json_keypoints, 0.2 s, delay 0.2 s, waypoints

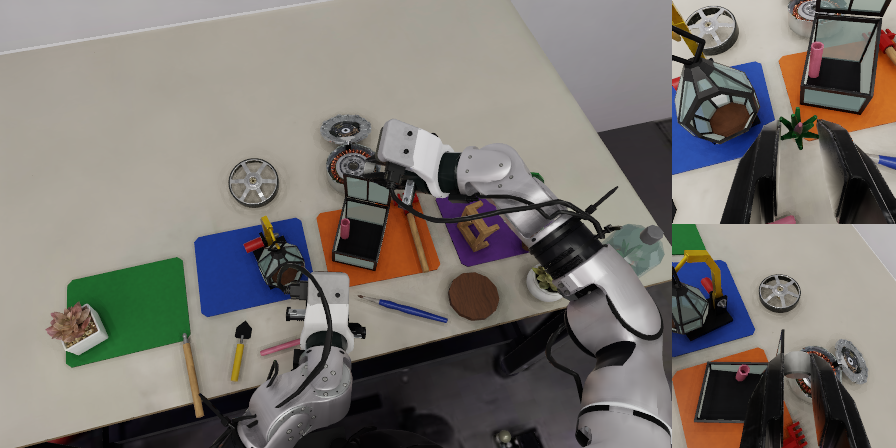R 428 -64 181, 53 71 -46, 85 -41 34, 17. L 313 21 85, 86 -17 -48, -22 -97 -4, 22. Camera 68 60 712, 47 -10 -88, -20 -98 0
{"right": {"points": [364.8, -149.6, 236.2, 412.8, -56.7, 174.4, 444.1, -72.0, 186.9]}, "left": {"points": [209.3, 42.2, 142.2, 308.0, 0.8, 83.8, 317.2, 42.1, 85.6]}}

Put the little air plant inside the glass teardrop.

{"right": {"points": [363.7, -148.1, 236.2, 412.9, -56.2, 174.3, 442.5, -70.5, 186.6]}, "left": {"points": [197.3, 48.8, 124.6, 310.7, 30.7, 84.4, 310.2, 70.3, 84.9]}}
